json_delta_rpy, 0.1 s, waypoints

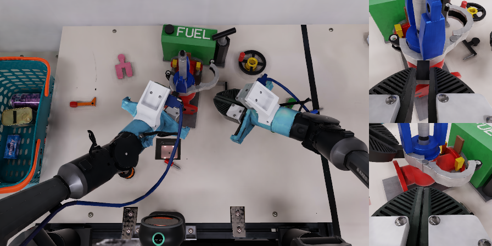R 345 -100 105, 48 75 -46, 85 -52 4, 0. L 346 21 102, 70 -38 -60, -47 -88 1, 16. Camera 106 -15 709, 28 1 -96, 0 -100 -1

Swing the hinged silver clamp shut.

{"right": {"position": {"x": 4.9, "y": 8.2, "z": -4.9}, "rotation": {"roll": 0.7, "pitch": 1.1, "yaw": 1.6}}, "left": {"rotation": {"roll": -0.1, "pitch": -0.1, "yaw": -0.1}, "grip": 0.00}}
